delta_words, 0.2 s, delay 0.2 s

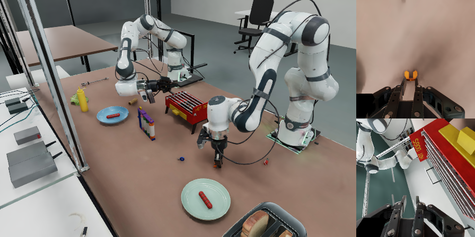R -14 558 1230, 99 -10 4, 7 89 46, 24. L 203 786 799, 12 99 -3, 28 0 96, 20. Camera 806, 0 55 84, 100 0 0

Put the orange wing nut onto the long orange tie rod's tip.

R right 3 up 16 away 3 tipaway 1 tipright 1 close 1 L left 8 up 36 away 7 ccw 1 close 20
